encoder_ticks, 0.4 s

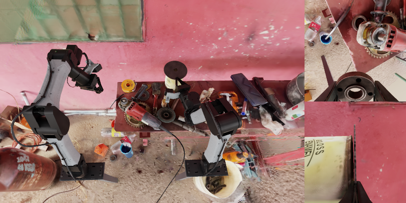R joints 16 110 32 78 0 -90, 445 -186 140, 96 27 0, 0 -1 100, 2. L joints -3 110 111 -90 25 16, 355 224 201, -1 -42 -91, -32 -86 40, 38. Camera -90 -17 914, 46 -3 -89, -3 -100 2
2225,3299,2411,2935,2049,1026,2,2019,3299,3306,1028,2330,2231,38

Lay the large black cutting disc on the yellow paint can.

2226,3306,2405,2942,2050,1021,18,2019,3299,3306,1028,2330,2231,0
